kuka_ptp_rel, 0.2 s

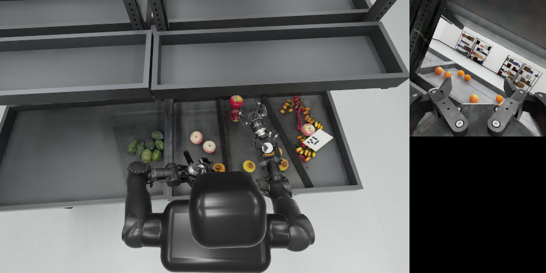R joints 36 1 84 32 -12 36 -5, 617 -183 365, 92 37 12, 27 -84 47, 87. L joints -53 9 4 -85 -79 27 -24, 314 -11 154, 31 -46 -83, 83 55 0, 61. Camera 23 24 1333, 38 2 -92, 2 -100 -1

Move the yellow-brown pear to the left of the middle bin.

L: PTP_REL {A1 0.92, A2 -4.46, A3 1.44, A4 8.97, A5 2.13, A6 -2.53, A7 4.42}
L: GRIP(62.5)
